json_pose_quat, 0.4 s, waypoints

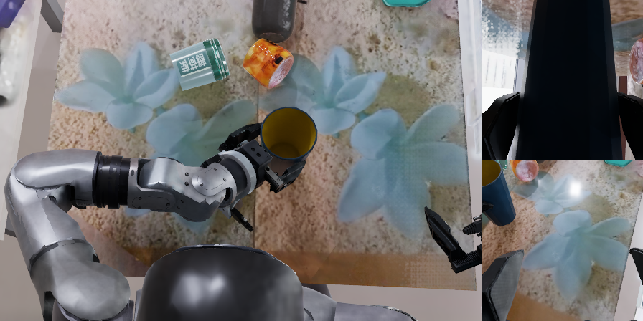R 171 -268 198, 73 34 -59, 41 -91 -3, 81. L 256 -52 96, 58 -59 -56, 69 72 -5, 70. Camera 19 -9 897, 26 2 -97, 7 -100 0
{"right": {"position": [0.171, -0.268, 0.198], "rotation": [0.105, -0.875, -0.180, -0.438], "gripper": 0.081}, "left": {"position": [0.256, -0.052, 0.096], "rotation": [0.427, 0.316, 0.824, -0.196], "gripper": 0.070}}

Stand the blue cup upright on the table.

{"left": {"position": [0.249, -0.057, 0.073], "rotation": [0.446, 0.350, 0.799, -0.199], "gripper": 0.029}}
